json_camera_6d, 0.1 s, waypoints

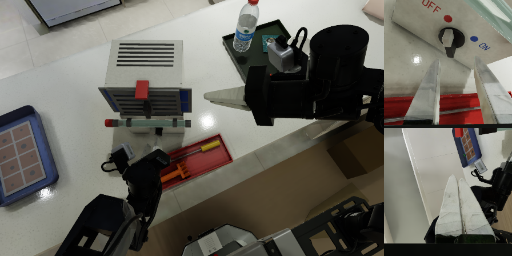R 37 -52 420, -87 -6 48, 41 44 80, 0. L -108 48 666, 1 -69 73, 77 -46 -44, 33. Camera 717, 0 -38 -93
{"right": {"position": [0.037, -0.052, 0.420], "rotation": [0.262, -0.895, 0.362, 0.408, 0.442, 0.799], "gripper": 0.000}, "left": {"position": [-0.108, 0.048, 0.666], "rotation": [-0.641, -0.562, -0.523, 0.768, -0.461, -0.445], "gripper": 0.033}}

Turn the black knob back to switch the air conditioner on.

{"right": {"position": [0.036, -0.053, 0.419], "rotation": [0.263, -0.894, 0.362, 0.403, 0.443, 0.801], "gripper": 0.000}, "left": {"position": [-0.108, 0.051, 0.679], "rotation": [-0.709, -0.535, -0.460, 0.705, -0.524, -0.478], "gripper": 0.034}}
